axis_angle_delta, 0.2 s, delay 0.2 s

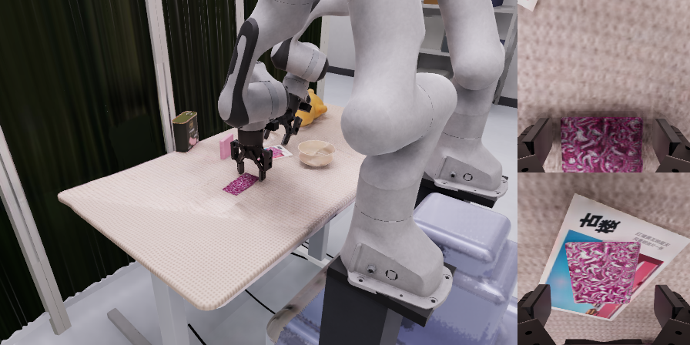R 515 -56 47, -1 55 -84, -100 0 0, 72. L 454 134 14, 0 0 -100, -100 -8 0, 69. Camera -223 884 572, 57 -66 -48, -76 -65 0

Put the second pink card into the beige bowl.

right position: -0.1 0.0 1.6; rotation: 0.75 0.65 0.13 0.2; gripper: 7.2
left position: 0.1 0.0 0.0; rotation: 0.22 -0.32 -0.92 0.2; gripper: 6.8
